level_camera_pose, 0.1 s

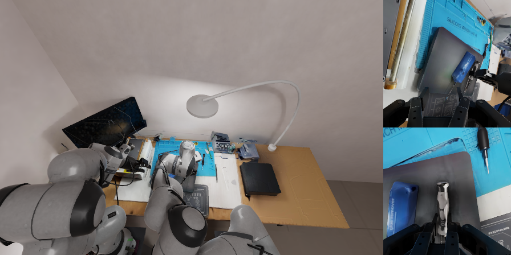R -2 1045 476, 0 100 0, 93 0 -37, 18. L -247 940 459, 61 79 12, 77 -62 16, 54. Camera 1086, 2 76 65, 100 -3 0
R499761369500600500593500463018 L438735365561579512577438516054

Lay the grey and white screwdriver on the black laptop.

R499761369500600500593501463032
